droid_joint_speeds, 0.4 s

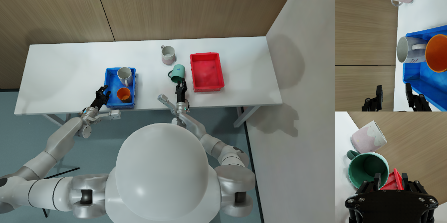R joints 29 13 -66 -58 -3 19 -51, 602 -103 80, 100 -5 4, -6 -51 86, 37. L joints -10 75 43 -108 7 6 12, 502 292 189, 91 -34 -26, -32 -13 -94, 37. Camera -7 -14 1184, 36 -1 -93, -2 -100 0

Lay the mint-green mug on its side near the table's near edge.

[0.03, -0.05, 0.00, 0.11, 0.00, -0.02, 0.00, 0.46, 0.03, -0.31, 0.15, 0.52, 0.80, -0.25, 0.72, 0.46]
